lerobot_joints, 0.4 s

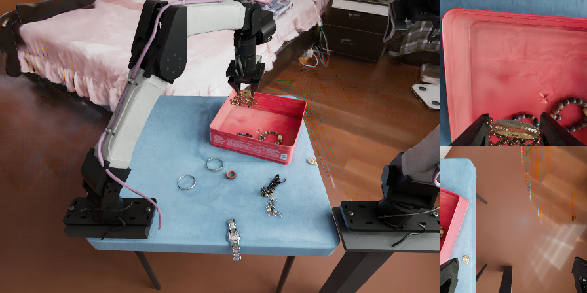R joints -13 75 92 -79 -6 -12, 280 -357 323, 47 0 -88, 0 -100 0, 90. L joints -41 135 125 -70 -4 -26, 384 -7 119, 17 -6 -98, -26 -97 1, 38. Camera -322 33 562, 72 5 -69, 4 -100 -3
{"right_j1.pos": -13.4, "right_j2.pos": 75.2, "right_j3.pos": 91.6, "right_j4.pos": -78.7, "right_j5.pos": -6.4, "right_j6.pos": -11.8, "right_grip.pos": 100, "left_j1.pos": -40.9, "left_j2.pos": 135.0, "left_j3.pos": 124.9, "left_j4.pos": -70.5, "left_j5.pos": -3.9, "left_j6.pos": -25.6, "left_grip.pos": 43}

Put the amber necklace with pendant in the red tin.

{"right_j1.pos": -13.4, "right_j2.pos": 75.2, "right_j3.pos": 91.6, "right_j4.pos": -78.7, "right_j5.pos": -6.4, "right_j6.pos": -11.8, "right_grip.pos": 100, "left_j1.pos": -42.0, "left_j2.pos": 139.1, "left_j3.pos": 113.3, "left_j4.pos": -54.4, "left_j5.pos": -5.3, "left_j6.pos": -27.1, "left_grip.pos": 0}
